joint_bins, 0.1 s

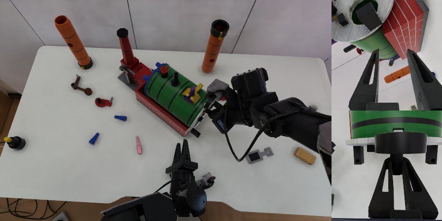R joints 22 122 -73 15 16 -24, 391 -123 136, 32 42 -85, 78 -63 -2, 15. L joints -68 151 -53 -77 64 96, 307 -33 70, 99 -4 -16, -12 45 -89, 36. Camera 146 11 729, 39 1 -92, 4 -100 0

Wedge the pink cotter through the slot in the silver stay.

128 128 128 128 128 128 0 129 121 136 137 121 131 97
